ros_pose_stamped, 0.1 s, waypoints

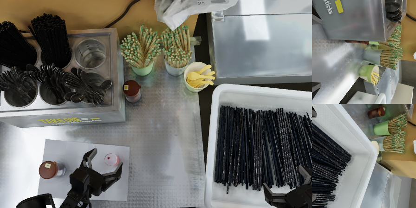R 256 -438 248, 76 28 -59, 37 -93 3, 107. L 333 57 153, 74 -50 -44, -51 -85 10, 88. Camera 273 -88 1159, 22 -1 -98, -6 -100 0
right_pose: {position: {x: 0.2558, y: -0.4375, z: 0.2483}, orientation: {x: -0.874, y: -0.177, z: -0.448, w: 0.072}}
right_gripper: {position: 0.1066}
left_pose: {position: {x: 0.3327, y: 0.0572, z: 0.1530}, orientation: {x: 0.825, y: -0.203, z: 0.496, w: 0.181}}
left_gripper: {position: 0.0878}

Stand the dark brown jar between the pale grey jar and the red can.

left_pose: {position: {x: 0.3456, y: 0.0657, z: 0.1646}, orientation: {x: 0.815, y: -0.192, z: 0.505, w: 0.208}}
left_gripper: {position: 0.0876}
